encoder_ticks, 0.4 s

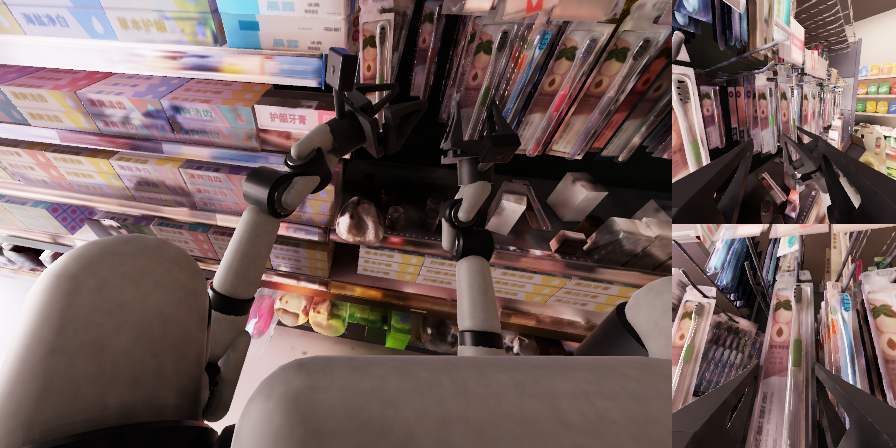R joints 17 -3 1 -125 -9 -29 -6, 544 -183 363, 68 5 73, -5 -99 12, 56. L joints 0 19 -14 -142 32 25 -29, 493 -46 398, 41 -85 32, -90 -43 0, 70. Torso joints 585. Base. Camera 64 62 563, 69 0 -72, 0 -100 0
2240,2019,2056,629,1944,1721,1977,56,2053,2260,1892,428,2415,2328,1717,70,585,0,0,2048

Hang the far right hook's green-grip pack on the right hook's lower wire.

2176,2004,2077,716,1953,1696,1976,39,2053,2260,1892,428,2415,2328,1717,70,585,0,0,2048
